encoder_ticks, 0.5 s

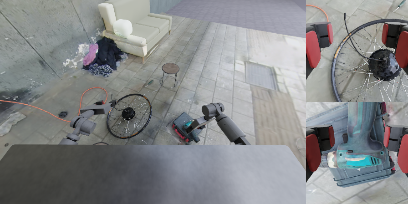R joints 123 -94 76 50 5 -79 -9, 507 -396 176, 6 3 -100, -38 93 1, 106. L joints -82 -91 106 -97 21 43 -27, 714 420 345, 76 1 -65, 2 -100 1, 106. Torso joints 237. Base. Camera 135 -2 1160, 58 0 -81, 0 -100 1
3450,977,2908,2613,2109,1149,1946,106,1116,1011,3250,940,2291,2538,1736,106,237,0,0,2048

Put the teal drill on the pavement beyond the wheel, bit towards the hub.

3452,973,2906,2575,2107,1182,1946,106,1116,1011,3250,940,2291,2538,1736,106,237,0,0,2048
